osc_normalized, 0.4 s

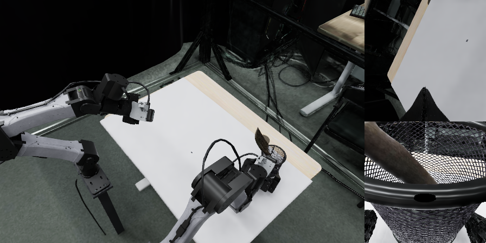R 545 -174 49, 92 22 -34, 23 -97 -1, 93. L 264 176 253, 79 -16 -59, -59 -46 -67, 0. Camera -49 -412 953, 40 52 -75, 79 -61 0

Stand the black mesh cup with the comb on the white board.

[-0.271, -0.042, 0.126, -0.019, 0.048, 0.012, -1.00, 0.000, 0.000, 0.000, 0.000, 0.000, 0.000, 1.00]
